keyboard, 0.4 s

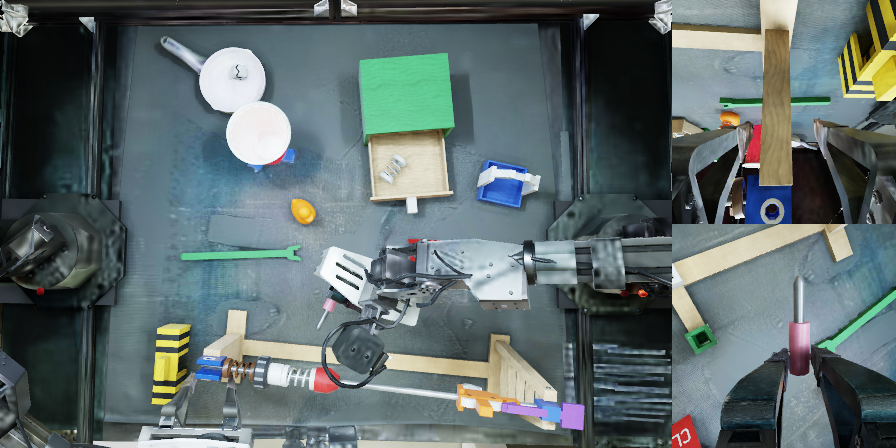R -13 711 -55, -49 84 -24, -81 -34 48, 15. L -203 728 -185, 0 73 68, -100 -1 1, 46. Camera 846, -2 100 7, 100 2 0

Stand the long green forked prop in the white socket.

R> d102 f32 s15 k3 e16 l13 x15 L> a61 r20 w46 k9 q8 l2 x1
